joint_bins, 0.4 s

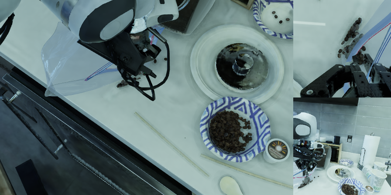R joints 9 9 3 -135 -1 144 -14, 499 104 51, -1 1 -100, -43 90 1, 18. Camera 297 -290 836, 21 34 -92, 85 -52 0

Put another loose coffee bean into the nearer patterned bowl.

130 133 128 127 127 133 131 52
